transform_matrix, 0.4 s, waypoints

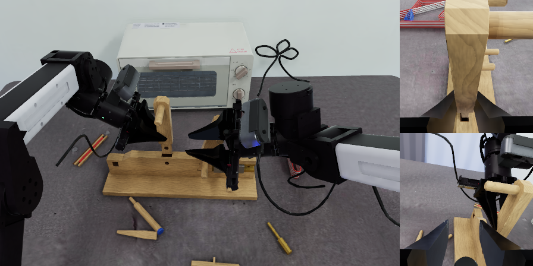R 353 29 209, 20 95 -25, 97 -16 19, 32. L 449 98 145, -6 -83 -55, -100 8 0, 18. Camera -38 32 606, 73 -3 -69, -3 -100 0
right matrix: -0.144 0.968 0.204 0.353 0.278 -0.159 0.947 0.029 0.950 0.193 -0.247 0.209; gripper: 0.032
left matrix: -0.044 -0.997 -0.065 0.449 -0.548 0.078 -0.833 0.098 0.835 -0.001 -0.550 0.145; gripper: 0.018

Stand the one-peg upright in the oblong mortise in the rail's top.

right matrix: -0.150 0.966 0.210 0.353 0.283 -0.161 0.946 0.030 0.947 0.201 -0.249 0.209
left matrix: -0.053 -0.997 -0.063 0.450 -0.541 0.081 -0.837 0.099 0.839 -0.010 -0.544 0.139; gripper: 0.000
